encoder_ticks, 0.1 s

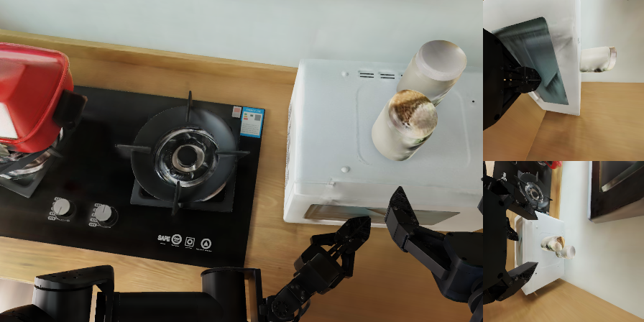R joints 7 -50 -25 -155 -124 60 -73, 371 -221 385, 79 14 -60, 16 -99 -1, 103. L joints -22 10 -82 -77 25 -12 39, 385 -202 110, 81 -55 -19, -57 -83 0, 0. Camera 158 -10 890, 36 8 -93, 23 -97 0
2124,1482,1762,288,638,2730,1223,103,1800,2164,1119,1170,2332,1915,2491,0

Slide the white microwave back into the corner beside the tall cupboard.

2124,1482,1762,288,638,2730,1223,103,1779,2175,1137,1174,2341,1912,2490,0
